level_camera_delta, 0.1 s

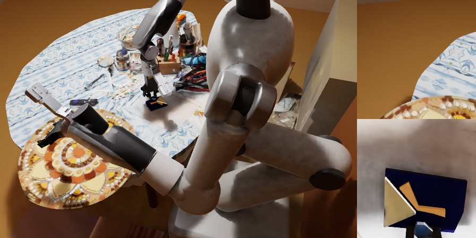R -116 895 876, 1 100 0, -84 1 -54, 18. L -420 741 555, -74 60 31, 39 1 92, 69. Camera 924, 0 77 64, 100 0 0

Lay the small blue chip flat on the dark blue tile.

R500507500500500500487 L500500500500500500501
